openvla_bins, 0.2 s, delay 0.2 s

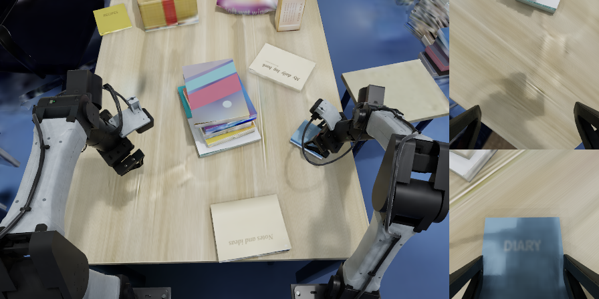R 260 -40 930, -51 7 86, 61 -68 42, 81. L -232 -3 759, 16 23 96, 65 71 -28, 97. Camera 842, -1 -47 -88

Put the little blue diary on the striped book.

112 115 117 124 132 136 105 128 128 128 128 128 128 255
